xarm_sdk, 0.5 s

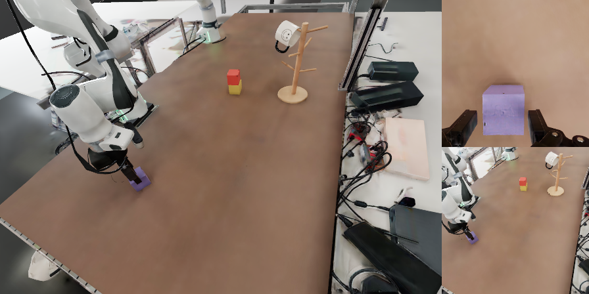R 310 -335 63, -1 1 -100, 88 -47 -1, 64. Camera 841 -532 642, -35 55 -75, 90 41 -12
arm.set_servo_cartesian([310.3, -335.2, 63.0, -179.1, -0.5, 61.7])
arm.set_gripper_position(847)

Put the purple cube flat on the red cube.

arm.set_servo_cartesian([312.2, -337.3, 19.9, -179.5, 0.0, 61.4])
arm.set_gripper_position(850)
